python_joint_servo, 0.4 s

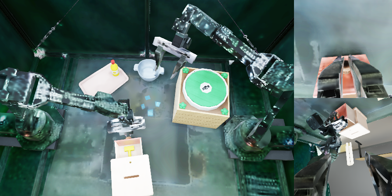R joints -41 13 -22 42 103 88, 147 -75 317, -57 31 -76, -49 -87 1, 59. L joints 2 18 14 -8 56 -96, -19 60 62, -11 -3 -99, 18 -98 1, 8. Camera -232 -27 927, 41 2 -91, 5 -100 1
right.servo_j([-0.720, 0.225, -0.377, 0.725, 1.791, 1.535])
right.gripper.move(0.059)
left.servo_j([0.033, 0.313, 0.240, -0.139, 0.972, -1.674])
left.gripper.move(0.008)

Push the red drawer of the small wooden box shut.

right.gripper.move(0.060)
left.servo_j([-0.075, 0.357, 0.199, -0.139, 0.973, -1.777])
